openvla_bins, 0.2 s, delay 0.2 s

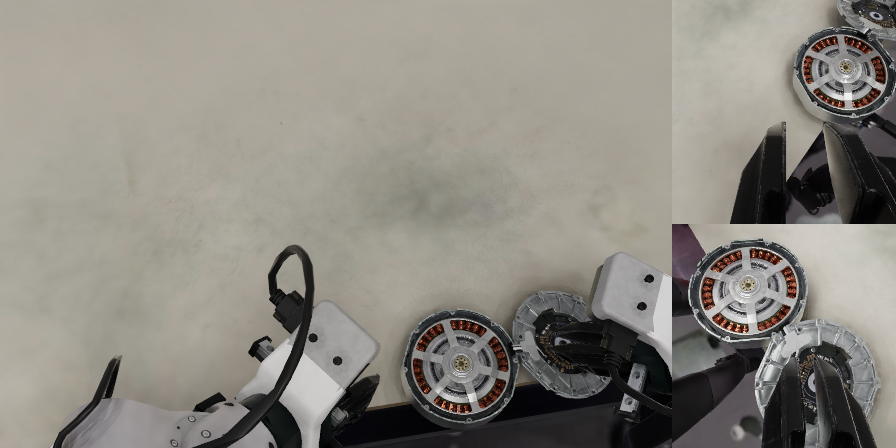R 183 94 663, -71 0 70, 39 -84 39, 10. L 16 109 618, 54 -20 82, 72 62 -32, 21. Camera 692, 0 -43 -90

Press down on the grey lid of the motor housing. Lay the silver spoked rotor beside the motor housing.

134 129 135 127 130 134 0 141 127 133 128 129 129 67
